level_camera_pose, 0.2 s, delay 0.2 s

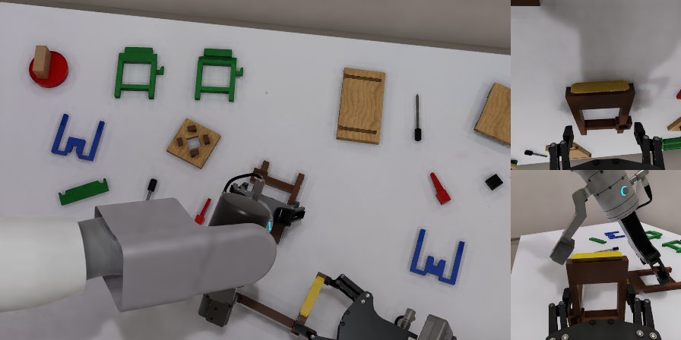R 77 916 138, -90 0 44, 44 0 90, 66. L 20 961 299, 18 86 47, -93 0 36, 72. Camera 993, 0 94 34, 100 0 0
R519729285410500544544500590066 L505740325518586547407500536072

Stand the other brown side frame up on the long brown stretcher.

R519729285410500544544500590025 L506744326518587547407500536072
